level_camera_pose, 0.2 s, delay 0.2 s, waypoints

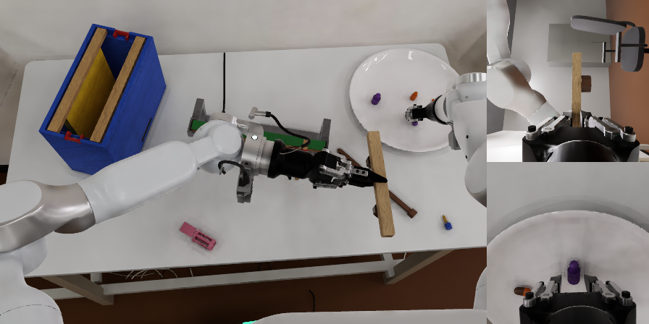R 444 1060 602, -3 90 43, -100 1 -10, 37. L 233 742 293, 97 0 -23, 0 100 -1, 14. Camera 1081, 0 91 40, 100 0 0
R611765401497590543400501490037 L558686323597500477500600499014

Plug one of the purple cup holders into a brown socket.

R611765401497590543400501490000 L558686323597500477500600499000
